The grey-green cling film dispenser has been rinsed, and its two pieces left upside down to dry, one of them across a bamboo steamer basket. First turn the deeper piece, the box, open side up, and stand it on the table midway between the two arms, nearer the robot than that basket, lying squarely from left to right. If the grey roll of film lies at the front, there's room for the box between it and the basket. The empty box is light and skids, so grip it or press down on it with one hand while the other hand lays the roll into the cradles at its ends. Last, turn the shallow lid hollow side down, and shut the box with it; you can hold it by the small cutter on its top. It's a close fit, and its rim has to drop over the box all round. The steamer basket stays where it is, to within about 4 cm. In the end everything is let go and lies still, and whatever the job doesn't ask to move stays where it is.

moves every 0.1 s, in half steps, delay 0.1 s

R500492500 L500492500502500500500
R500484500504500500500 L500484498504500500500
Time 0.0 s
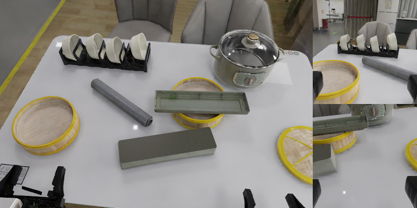C554 R573645286493526596599511504089 L427634299501501600600497499090

R500478502 L500478498
R500474502508500499500 L500476498506500500500
R500474502508500499500 L500474498506500500500
R500474502506500500500 L502474498506500500500
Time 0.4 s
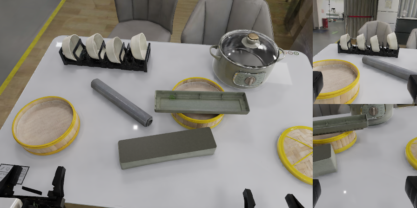C554 R573645286493526596599512504089 L427635299500501600600498500090

R500476502506500498500 L502474498506500500500
R500476502506500498500 L502476498506500500500
R500476502506500498500 L502476498506500500500
R500476502506500498500 L500476498506500500500
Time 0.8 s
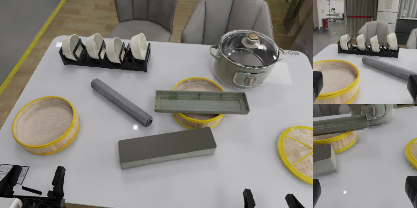C554 R573645286493526596599512504089 L427634299500501600600498500090

R500476502506500498500 L502476498506500500500
R500476502506500500500 L502476498506500500500
R500476502506500500500 L502476498506500500500
R502476502506500500500 L502476498506500500500
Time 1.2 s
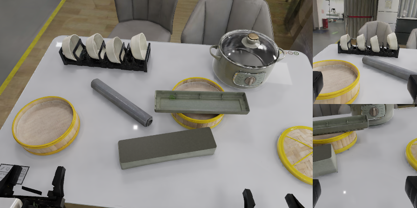C554 R573645286493526596599512504089 L427634299500501600600498500090

R502476502 L500476498506500500500
R502476502506500498500 L500480498
R500476502506500498500 L500482498
R500474502506500498500 L500484498
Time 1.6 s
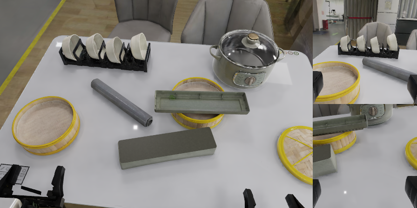C554 R573645286493526596599513503089 L427633299500500600600498500090

R498474502506500498500 L500484498
R498474502506500498500 L500484500
R500476502506500498500 L500484500
R500476502506500498500 L500484498
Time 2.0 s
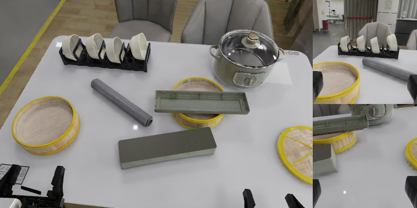C554 R573645286493526596599512504089 L427633299500500600600498500090

R500476502506500500500 L500484498
R500476502506500500500 L500484500
R500476502506500500500 L500486500
R500476502506500500500 L500484500
R500476502506500500500 L504484502502502500500
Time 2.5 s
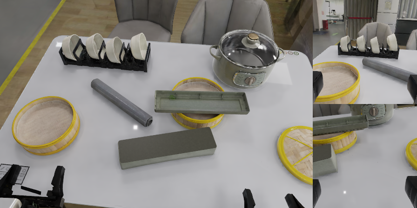C554 R573645286493526596599512504089 L427633299500500600600498500090

R500476502506500500500 L508482503500504500500
R500476502506500500500 L523478510490510505500
R500476502506500498500 L535474520481518509500
R500476502506500498500 L550476527473524514500
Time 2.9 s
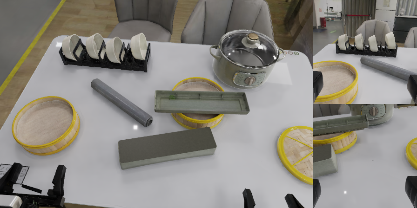C554 R573645286493526596599513504089 L430632300505506600600500495090

R500476502506500498500 L558482532469528516500
R500476502506500498500 L566488534469530518500
R502476502506500500500 L570492533469532518500
R502476502506500500500 L574496533469532518500
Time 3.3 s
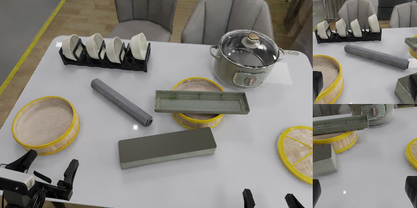C554 R573645286493526596599512504089 L439631305520526595597506478090

R500476502 L576500533469532518500
R500476502506500498500 L580504531471534518500
R500474502506500498500 L582506527473536518500
R500474502506500498500 L580508523475536514500
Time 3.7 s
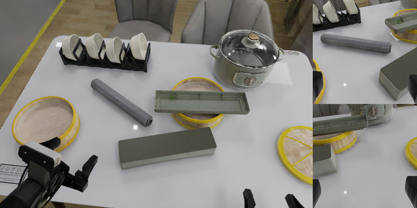C554 R573645286493526596599512504089 L452633311532545583590512459090

R500476502506500498500 L573508517477532512500
R500476502506500498500 L565504512480528507500
R500476502506500498500 L542500503488516503500
R500476502506500498500 L536498500492514501500
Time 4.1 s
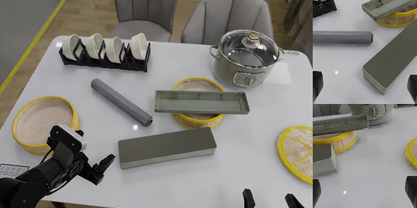C554 R573645286493526596599512504089 L461636314539558572582514444090

R502476502506500500500 L534498500490514499500
R502476502506500500500 L534498500490514501500
R500476502506500500500 L532496498492512499500
R500476502506500498500 L528494496492510499500
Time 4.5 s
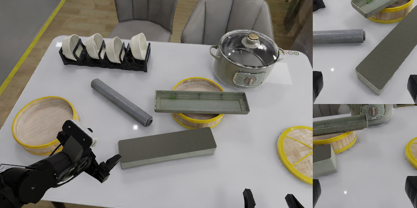C554 R573645286493526596599513503089 L465638315542562567578513439090

R500474502506500498500 L526494494494510498500
R500474502506500498500 L528492492494510498500
R500476502506500498500 L528494492494510498500
R500476502506500498500 L522492493494508496500
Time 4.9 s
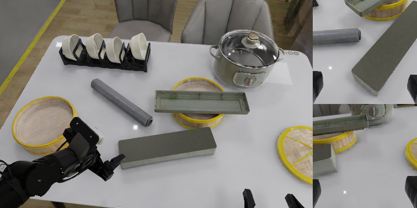C554 R573645286493526596599512504089 L468639316543564563575513435090

R500476502506500498500 L515490491496506496500
R500476502506500498500 L511486489498504494500
R502476502506500500500 L509486489498502494500
R502476502506500500500 L509486489498502494500
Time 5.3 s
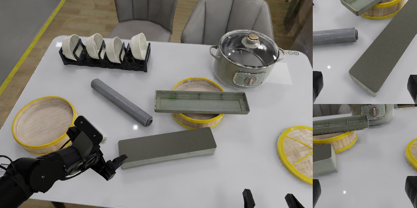C554 R573645286493526596599512504089 L468639316544565562574514434090

R500476502506500500500 L509486489497502492500
R500476502506500498500 L509486489497502492500
R500474502506500498500 L509486489498502494500
R500474502506500498500 L507486489498502494500
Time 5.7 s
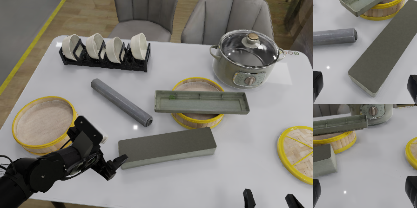C554 R573645286493526596599512504089 L469639316544565562573513433090

R500476502506500498500 L507488489496500494500
R500476502506500498500 L507486489498502494500
R500476502506500498500 L507486489498500494500
R500476502506500500500 L507488489498502494500
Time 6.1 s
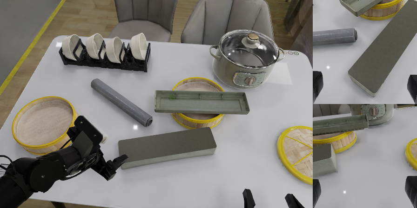C554 R573645286493526596599512504089 L469639316544565562574513434090

R502476502506500500500 L507486489498502494500
R502476502506500500500 L518492493494508498500
R500476502506500500500 L530496496490512499500
R500474502506500498500 L542502497488518503500
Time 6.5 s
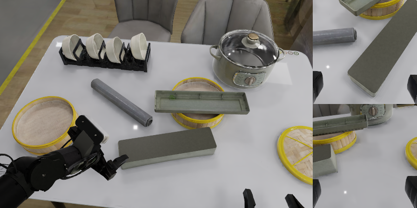C554 R573645286493526596599513503089 L470640317544567560572513432090

R500474502506500498500 L552506497486522503500
R500474502506500498500 L566514500482530507500
R500474502506500498500 L576520501479536509500
R500474502506500498500 L578528503477542512500
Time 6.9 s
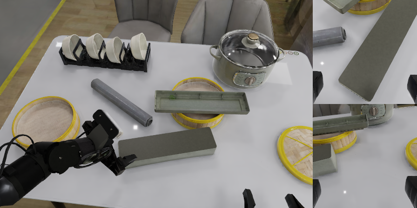C554 R573645286493526596599512504089 L478645320546575548561512422090

R500474502506500498500 L574530503477544514500
R500476502506500498500 L564532504479544513500
R500476502506500500500 L554526502481540511500
R502476502506500500500 L542514495484532507500
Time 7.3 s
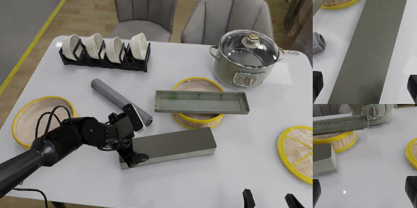C554 R573645286493526596599512504089 L487654325546584529542509410090

R502476502506500500500 L532504492486528505500
R500476502506500500500 L521498491488524505500
R500474502506500498500 L517494489490522503500
R500474502506500498500 L513490487490520501500
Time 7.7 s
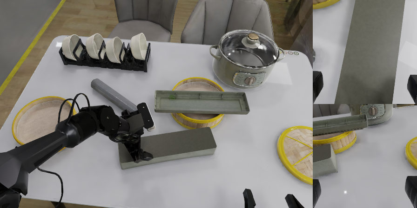C554 R573645286493526596599513504089 L491660328543588520530506405090

R500474502506500498500 L511484485492516501500
R500474502506500498500 L509474479492512499500
R500474502506500498500 L508466475490512497500
R500474502506500498500 L508460469488516497500
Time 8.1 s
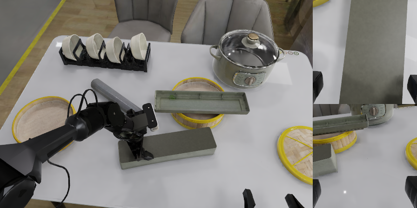C554 R573645286493526596599512504089 L492663330542590515524505403090

R500474502506500498500 L508460469490514497500
R502474502506500500500 L506460470492510495500
R502476502506500500500 L504464472494504494500
R500476502506500500500 L502468476496502494500
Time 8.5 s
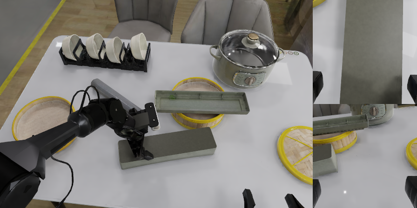C554 R573645286493526596599513503089 L492663330542590512520504402090

R500474502506500498500 L503470478496500494500
R500474502506500498500 L501472480498500494500
R500474502506500498500 L501472478498500494500
R500474502506500498500 L502470476496500494500
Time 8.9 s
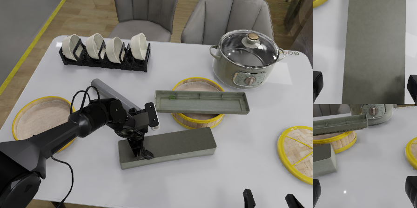C554 R573645286493526596599512504089 L492664331541590514521505402090

R500474502506500498500 L502468474496502494500
R500474502506500498500 L502466472494502494500
R500474502506500498500 L502466472494502494500
R502474502506500498500 L502466472494502494500
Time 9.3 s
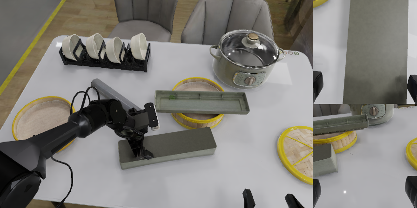C554 R573645286493526596599512504089 L492664331541590514521506402090

R502474502506500500500 L502466472494502494500
R500476502506500500500 L502466472494502494500
R500474502506500498500 L502468474494502494500
R500474502506500498500 L503476482496500494500
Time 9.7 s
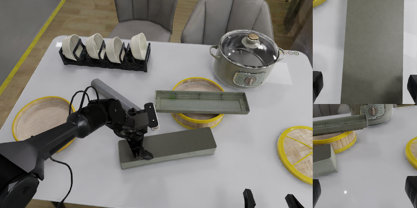C554 R573645286493526596599513504089 L492661329542590513520505402090

R500474502506500498500 L503486488
R500474502506500498500 L503492490
R500474502506500498500 L503494492
R500474502506500498500 L503492492
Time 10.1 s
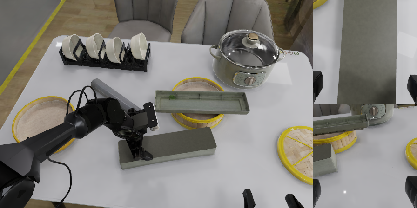C554 R573645286493526596599512504089 L492661328542590512520504402090

R500474502506500500500 L504492494
R502474502506500500500 L504492494
R502474502506500500500 L504492494
R500474502506500500500 L504492494
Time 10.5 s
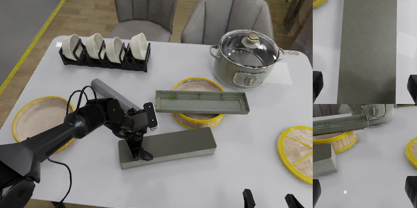C554 R573645286493526596599513503089 L492661328542590512520504402090

R500474502506500498500 L504492494
R500474502506500498500 L502494494
R500474502506500496500 L502496496
R500474502506500498500
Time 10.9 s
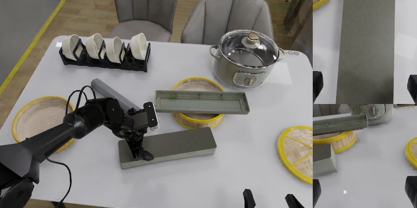C554 R573645286493526596599512504089 L492660328544589512521503402090

R500474502506500498500
R500474502506500500500
R500474502506500498500
R500474502506500500500 L502504498
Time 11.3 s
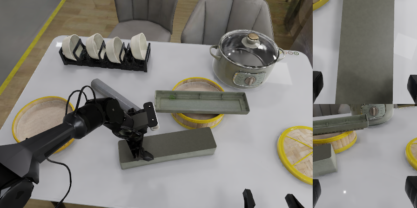C554 R573645286493526596599512504089 L492660327544589512521503402090

R500474502506500498500 L506508500
R500476502506500500500 L514524503
R500474502506500500500 L522538507500502498500
R500474502506500500500 L526548506
R500474502506500500500 L526548504
R500474502506500500500 L524544504
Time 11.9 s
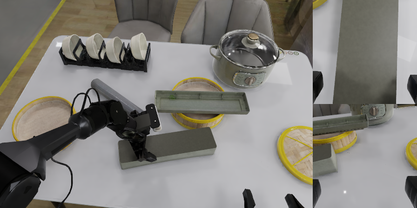C554 R573645286493526596599512504089 L495665328545589511522501402090

R500474502506500500500 L522540505
R500474502506500498500 L520536503
R500474502506500498500 L518532503
R500474502506500498500 L516528501
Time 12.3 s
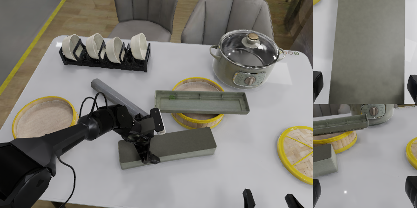C554 R573645286493526596599512504089 L498670329545589511522501402090

R500474502506500498500 L512520499
R500474502506500498500 L512518499
R502476502506500498500 L512518501
R502474502506500500500 L512522501
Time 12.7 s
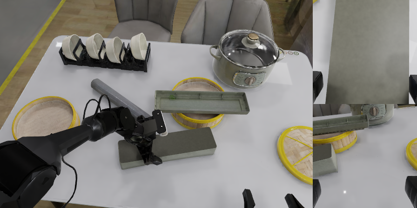C554 R573645286493526596599512504089 L499673329545589511522501402090

R502474502506500500500 L510518501
R500474502506500498500 L510514501
R500474502506500498500 L510510501
R500474502506500498500 L508508499
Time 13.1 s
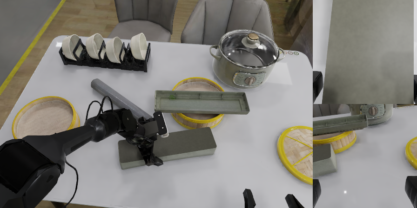C554 R573645286493526596599512504089 L500675329545589511522501402090

R500474502506500498500 L506506500
R500474502506500498500 L506504500504504502500
R500474502506500498500 L506504500
R500474502506500500500 L506504500
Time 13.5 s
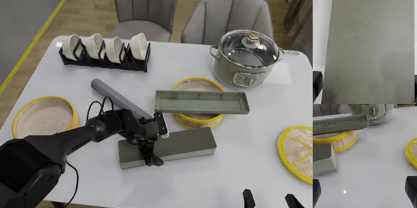C554 R573645286493526596599512504089 L500675329545589511522501402090

R502474502506500500500 L504504500
R502474502506500500500 L504504500
R500474502506500500500 L504504502
R500474502508500497500 L502504500
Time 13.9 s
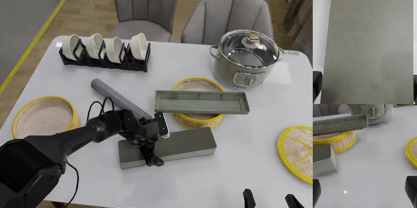C554 R573645286493526596599513504089 L501675329545589511521502402090

R500474502508500497500 L500504502
R500474502506500498500
R500474502506500498500
R500474502506500498500
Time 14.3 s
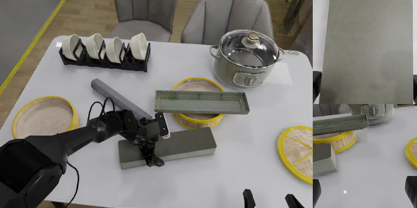C554 R573645286493526596599512504089 L501675329545589511521502402090

R500474502506500498500
R500474502506500498500
R500474502506500498500
R502474502506500498500
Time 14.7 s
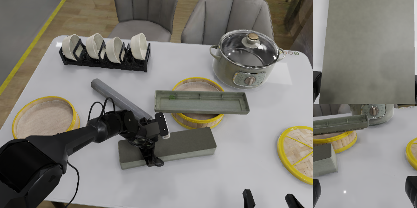C554 R573645286493526596599512504089 L500675329544589511521502402090

R502476502506500500500
R500474502506500500500
R500474502506500498500
R500474502506500498500
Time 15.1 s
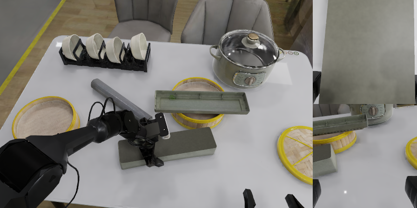C554 R573645286493526596599513504089 L500675329544589511520502402090

R500474502506500498500 L502498500500500498460
R500474502506500498500 L502500500500500498460
R500474502506500498500 L500500500500500500460
R500474502506500498500 L500500500500500500460
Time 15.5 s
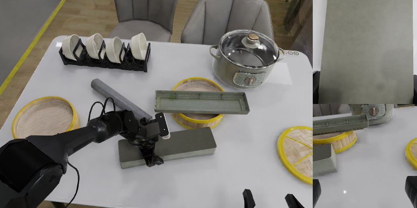C554 R573645286493526596599512504089 L501675329544589511520503402078

R500474502506500500500 L500500500500500498460
R502474502506500500500
R502474502506500500500
R502474502506500500500
